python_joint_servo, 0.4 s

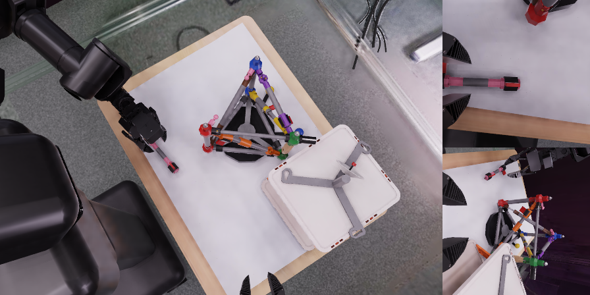R joints -66 -116 96 -124 -58 -17 46, 297 -304 272, 37 81 -45, 91 -41 1, 40. L joints -45 69 -70 -145 45 67 -13, 254 146 66, 7 -36 -93, -98 -20 0, 38. Camera 270 -193 1102, 13 21 -97, 85 -53 0
right.servo_j([-1.143, -2.016, 1.678, -2.171, -1.012, -0.291, 0.797])
right.gripper.move(0.040)
left.servo_j([-0.779, 1.205, -1.228, -2.527, 0.787, 1.166, -0.226])
left.gripper.move(0.038)

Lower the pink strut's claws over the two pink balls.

left.servo_j([-0.801, 1.195, -1.272, -2.540, 0.724, 1.178, -0.268])
left.gripper.move(0.039)
